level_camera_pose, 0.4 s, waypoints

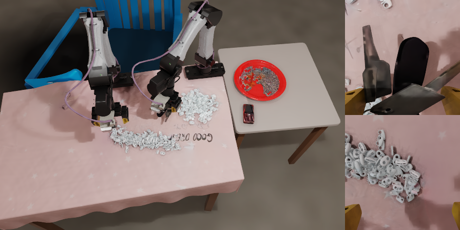R -266 1059 607, 3 97 -23, -99 0 -13, 93. L -46 1103 713, -10 97 -20, -91 -1 41, 73. Camera 1239, -1 85 52, 100 1 0
R433765402503597477401500487093 L489776428490597480409499541073

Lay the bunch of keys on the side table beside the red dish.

R433765402503597477401500487094 L513774421503597476401500490068
